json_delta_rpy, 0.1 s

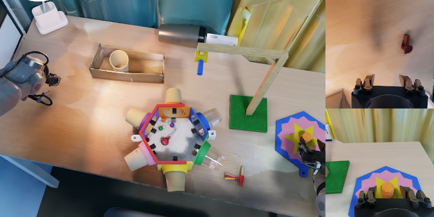R 551 -429 57, 79 -1 -62, 0 -100 1, 55. L 625 488 75, 46 18 -87, 22 93 31, 59. Camera 120 -13 1089, 40 7 -91, 18 -98 0

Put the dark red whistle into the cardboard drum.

{"right": {"position": {"x": 0.0, "y": 0.3, "z": -0.1}, "grip": 0.63}, "left": {"position": {"x": -3.4, "y": 9.6, "z": -2.1}, "rotation": {"roll": 0.5, "pitch": 1.3, "yaw": -1.3}}}
